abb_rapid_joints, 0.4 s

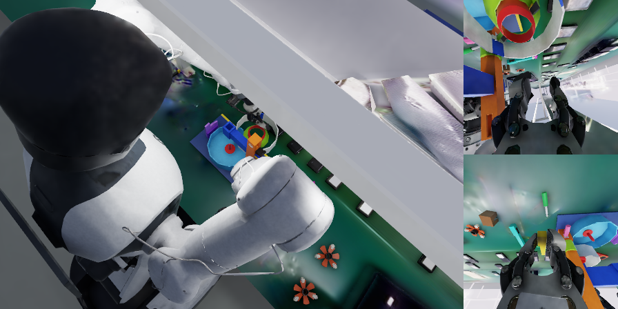R joints 65 -78 -78 -138 -85 -19 -8, 237 -203 152, -2 1 -100, 5 100 1, 18. L joints -44 -100 68 -85 160 22 -13, 465 -76 207, 17 -57 -80, 98 2 19, 34. Camera 54 -318 1131, 24 25 -94, 71 -70 0
T_ROB_R: MoveAbsJ [65.2,-78.5,-78.1,-138.2,-85.4,-18.6,-8.1], vmax, fine, tool0;
T_ROB_R: g_MoveTo 18.0;
T_ROB_L: MoveAbsJ [-43.9,-99.9,67.7,-85.3,160.1,21.9,-12.9], vmax, fine, tool0;
T_ROB_L: g_MoveTo 34.4;

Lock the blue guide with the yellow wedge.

T_ROB_R: MoveAbsJ [68.3,-81.5,-65.5,-136.8,-77.0,-25.5,-8.7], vmax, fine, tool0;
T_ROB_R: g_MoveTo 0.0;
T_ROB_L: g_MoveTo 33.8;
